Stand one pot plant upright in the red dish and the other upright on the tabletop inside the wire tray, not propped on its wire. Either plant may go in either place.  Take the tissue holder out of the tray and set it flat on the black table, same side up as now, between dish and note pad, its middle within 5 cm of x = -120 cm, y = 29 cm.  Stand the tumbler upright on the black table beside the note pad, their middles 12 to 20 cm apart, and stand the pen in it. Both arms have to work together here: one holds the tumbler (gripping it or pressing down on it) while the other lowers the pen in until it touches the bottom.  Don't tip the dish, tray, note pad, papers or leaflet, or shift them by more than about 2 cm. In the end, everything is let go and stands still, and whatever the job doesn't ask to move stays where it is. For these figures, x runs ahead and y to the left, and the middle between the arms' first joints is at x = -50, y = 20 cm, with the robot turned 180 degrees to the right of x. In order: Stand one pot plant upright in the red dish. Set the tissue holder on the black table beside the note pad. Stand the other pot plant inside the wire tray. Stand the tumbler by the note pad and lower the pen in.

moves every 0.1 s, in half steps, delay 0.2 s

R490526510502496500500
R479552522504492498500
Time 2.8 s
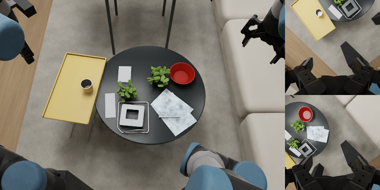C562 R589643366502600502574500433085 L413646366498600501573502431085

R471574527506488498500
R471576527506488498500
R471578527506488498500
R469580529506488498500
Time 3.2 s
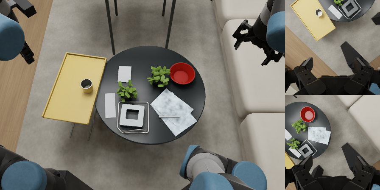C562 R586653371503600505578501437085 L413646366498600501573502431085

R461604539508486496500
R453628547510482496500
R447646553512480496500
R447644551512478496500
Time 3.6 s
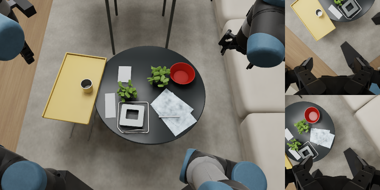C562 R579670378505599512583503444085 L413646366498600501573502431085

R447646551510478496500
R445646551510478496500
R447646551510478496500
R447646551510478496500
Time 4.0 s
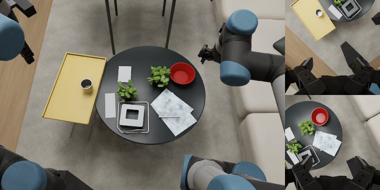C562 R570695388505598520590505456085 L413646366498600501573502431085

R447646549510478496500
R447646549510480496500
R447646549510480496500
R447646549510478494500
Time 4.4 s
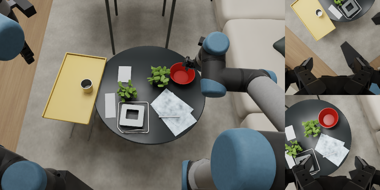C562 R561720398504596529595506469085 L413646366498600501573502431085

R447646547510478494500
R447646547510478494500
R449646547510478496500
R447646549510478496500
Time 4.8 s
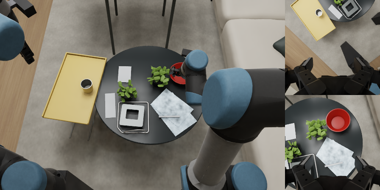C562 R551745408502593536598505482085 L413646366498600501573502431085

R447644549510478496500
R447644549510480494500
R455622541510482496500
R463602531508486496500
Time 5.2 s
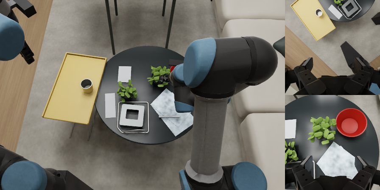C562 R542770418499590543600503495085 L413646366498600501573502431085

R469582525506488498500
R471580523504488496500
R471578523504488498500
R471578523506488498500
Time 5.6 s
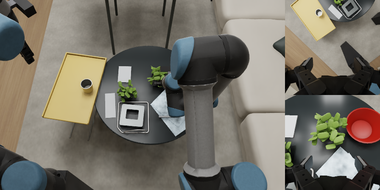C562 R536787424497588548600501504085 L413646366498600501573502431085

R482552514504492498500
R492526502
R498504494
R498502496
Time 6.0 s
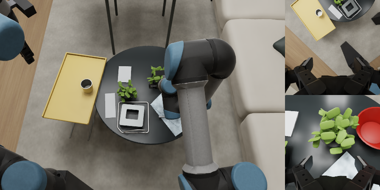C562 R532796428496586550600500509085 L413646366498600501573502431085

R498502496
R500502496
R500502496
R500502496
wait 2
R498516506
R498530512
R497556526
R497572532
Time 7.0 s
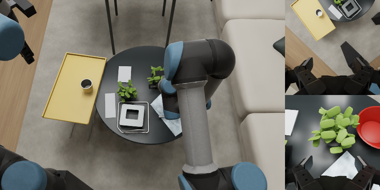C562 R532798428496586550600500509085 L413646366498600501573502431085

R497584540
R497586540
R497570542
R497556542
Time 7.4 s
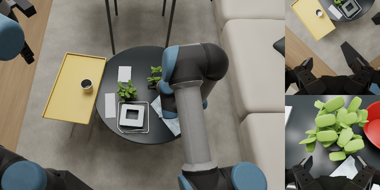C562 R531811435496586550600500509085 L413646366498600501573502431085

R499530538
R499518532
R499506528
R499506528
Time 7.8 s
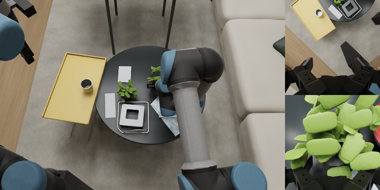C562 R531818442496586550600500509085 L413646366498600501573502431085

R502506518498500500460
R502506506498500502460
R502504498498500502460
R502502500500500500460
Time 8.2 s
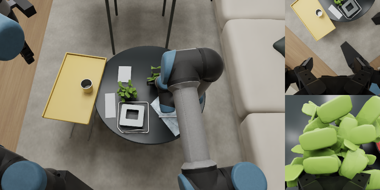C562 R530818445496587550600500509077 L413646366498600501573502431085

R502504498500500500460
R502502498500500500460
R500486498
R500470500
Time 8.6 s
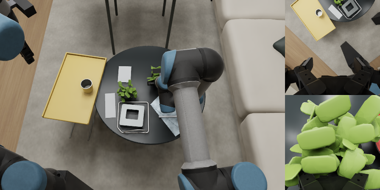C562 R531818445495586550600500509077 L413646366498600501573502431085

R500436500
R500412502
R500414502
R500434504
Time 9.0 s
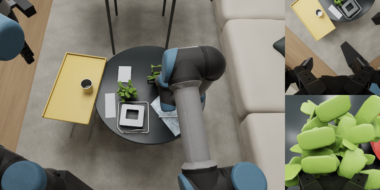C562 R531810445495587549600500509077 L413646366498600501573502431085

R500466502
R500482502
R500494502
R500496502
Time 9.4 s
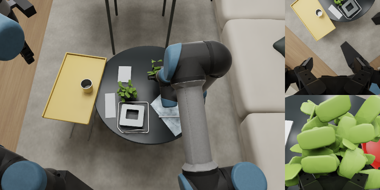C562 R531802445495587549600500509077 L413646366498600501573502431085

R500496502
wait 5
R514498506
R530498511
R562498521
R581500526
R609500537
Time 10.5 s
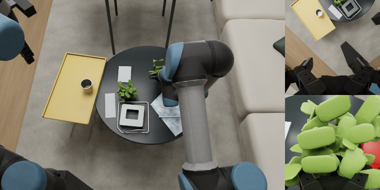C562 R535801446495587550600500509077 L413646366498600501573502431085

R623500539
R631504543
R629508541
R587540530
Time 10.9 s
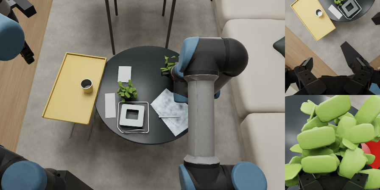C562 R556801453495587550600500509077 L413646366498600501573502431085

R550574513
R512580502
R506562498
R500540498
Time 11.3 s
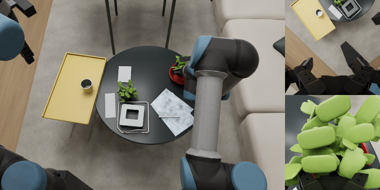C562 R567810457495586550600500509077 L413646366498600501573502431085

R500534498
R500520498
R500512498
R500506498
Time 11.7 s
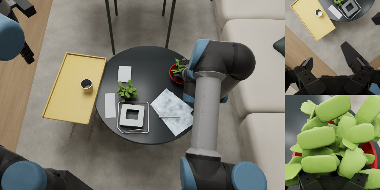C562 R568815457495586550600500509077 L413646366498600501573502431085

R500506498
R500506498
R500506498
R500504498
hold
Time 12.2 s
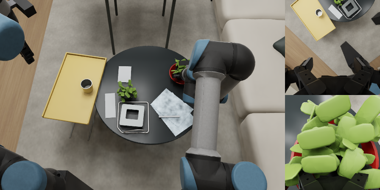C562 R568816457495587550600500509077 L413646366498600501573502431085

R500502500500500500514
R500502500500500500508
R500502500500500500508
hold
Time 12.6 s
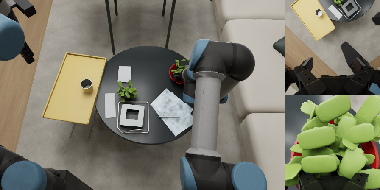C562 R568816457495587550600500509081 L413646366498600501573502431085

hold
hold
R500490490
R502478482
R503462470
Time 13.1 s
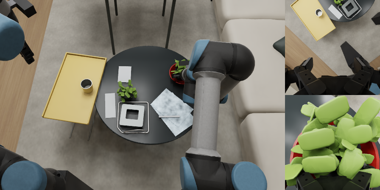C562 R567816457495587550600500509085 L413646366498600501573502431085

R505452468
R505426458
R507402450
R496380434498502500500
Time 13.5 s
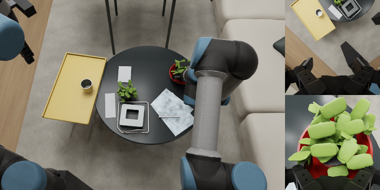C562 R568809450495587549600500509085 L413646366498600501573502431085

R484374424
R434418418488504500495
R394466417482506500495
R362506419478508499491
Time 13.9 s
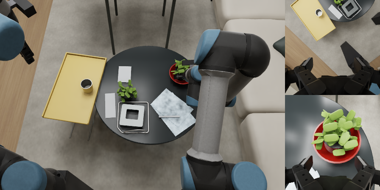C562 R565789437496588547600501508084 L413646366498600501573502431085

R364510419478508499495
R362512419478508499491
R362512419478508499495
R362512421478508499491
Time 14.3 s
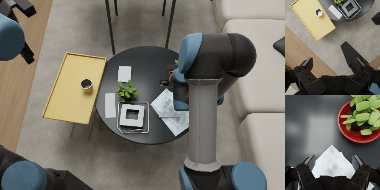C562 R540792422498594534600501503075 L413646366498600501573502431085

R362512423478508499500
R362510423478508499491
R362510421478508499495
R364510423478508499492
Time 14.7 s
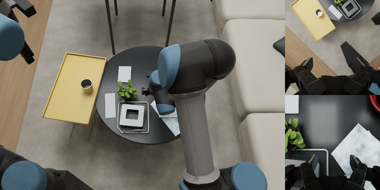C562 R515795407499598520600501498065 L413646366498600501573502431085

R366510425478508499500
R385510437482506502493
R407508446486504502500
R427508456488504500495
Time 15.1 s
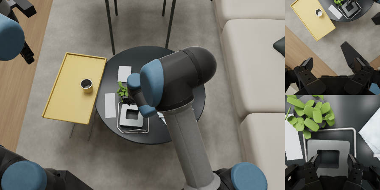C562 R492797394500600506600500494057 L413646366498600501573502431085

R433508458490504500500
R459506475492504500500
R482502486
hold
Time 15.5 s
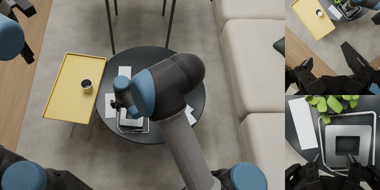C562 R480799387500600500600500491052 L413646366498600501573502431085

hold
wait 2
R498514506
R498528512
R498554518
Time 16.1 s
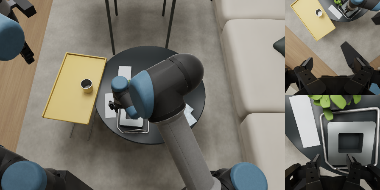C562 R480799387500600500600500491052 L413646366498600501573502431085

R500566520500498500500
R502572514
R502564508
R502554502
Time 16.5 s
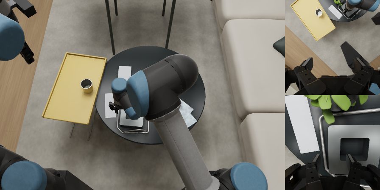C562 R479810390500600500600500492052 L413646366498600501573502431085

R502546502
R502528502
R502514502
hold
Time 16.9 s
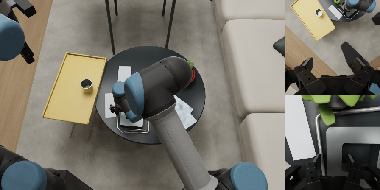C562 R479818390500600499600500492052 L413646366498600501573502431085

hold
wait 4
R500500500502500500482
R500498500500500500482
R500500500500500500484
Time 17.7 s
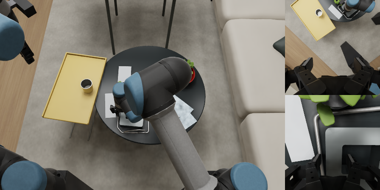C562 R479818390500600500600500492050 L413646366498600501573502431085

hold
hold
hold
hold
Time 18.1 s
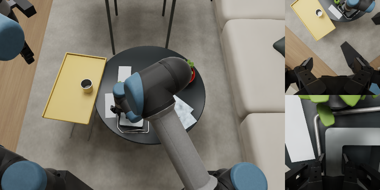C562 R479818390500600500600500492034 L413646366498600501573502431085

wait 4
R500498498500500500490
R500498498500500500490
R500498500500500500491
hold
hold
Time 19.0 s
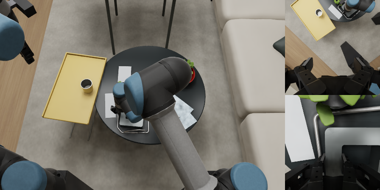C562 R480818390500600500600500492028 L413646366498600501573502431085

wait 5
R500498500500500500472
hold
hold
hold
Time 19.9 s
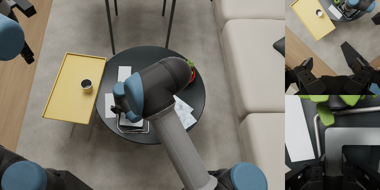C562 R480818390500600500600500492028 L413646366498600501573502431085

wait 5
R500480500
R502462500
R502426502
R504404502
R506386504
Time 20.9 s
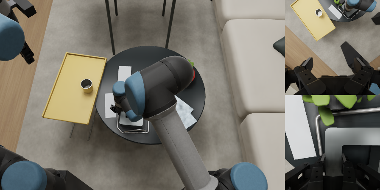C562 R480812390500600499600500492028 L413646366498600501573502431085

R506386504
R506410504
R504430502
R504468500
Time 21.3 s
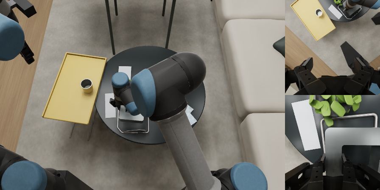C562 R480792391500600500600500492028 L413646366498600501573502431085

R502486500
hold
hold
hold
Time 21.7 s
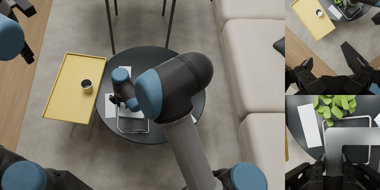C562 R481788391500600500600500492028 L413646366498600501573502431085

R510502514
R517502526
R537502557
R550502577
R563502608
R567504620
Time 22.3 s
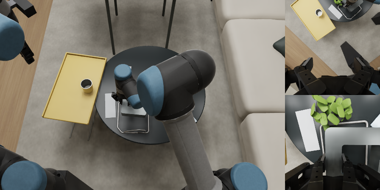C562 R486788399500600500600500492028 L413646366498600501573502431085

R567504632
R563504632
R557504635
R553506635
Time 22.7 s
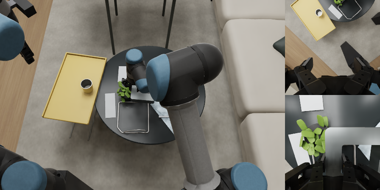C562 R498788421500600500600500492028 L413646366498600501573502431085

R547506639
R543504639
R535526623
R530550603
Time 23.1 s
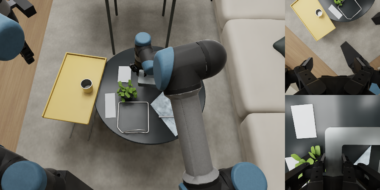C562 R506788446500600500600500492028 L413646366498600501573502431085

R517584556
R507600524
R502608500
R500606500
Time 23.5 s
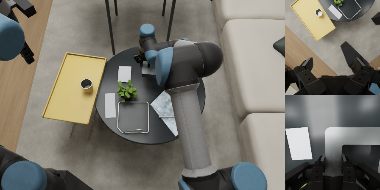C562 R510799459500600500600500492028 L413646366498600501573502431085

R500584500
R500566500
R500542500
R500534500
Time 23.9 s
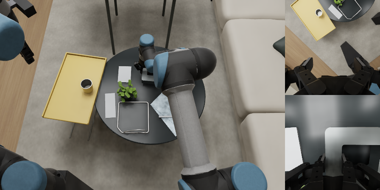C562 R510814459500600499600500492028 L413646366498600501573502431085

R500518500
R500510500
R500504500
R500504500
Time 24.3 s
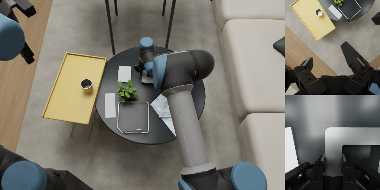C562 R510818459500600499600500492028 L413646366498600501573502431085

R500504500
R500504500
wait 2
R500502500500500500524
R500502500500500500524
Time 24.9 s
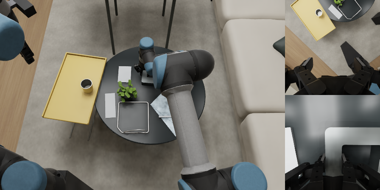C562 R510818459500600500600500492028 L413646366498600501573502431085

R500502500500500500524
R500500500500500500516
hold
hold
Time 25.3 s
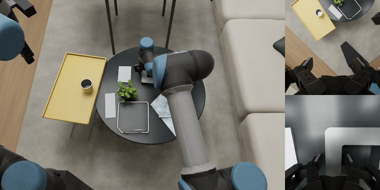C562 R510818459500600500600500492051 L413646366498600501573502431085

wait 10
R500484500
R500470500
R500434500
R500408502
R494378490504500500500
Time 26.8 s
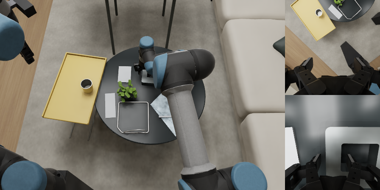C562 R510814459500600499600500492052 L413646366498600501573502431085

R487366478508500500500
R468404433520498498509
R450448399528496499509
R439488371536494499515
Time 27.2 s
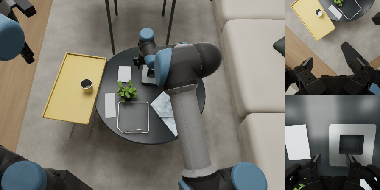C562 R508793455500600504600500492053 L413646366498600501573502431085

R439488373536494499507
R439490373536494499513
R439490373534494499506
R439492373534494499512
